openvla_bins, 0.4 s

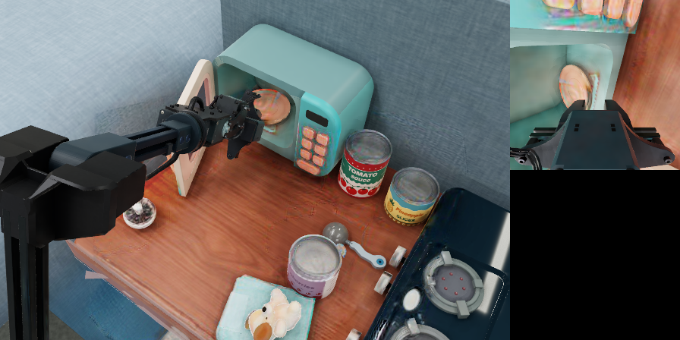R -8 -68 742, 27 -8 96, -28 95 15, 21. Camera 600, 0 -61 -79

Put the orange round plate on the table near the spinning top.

128 127 128 128 128 128 104
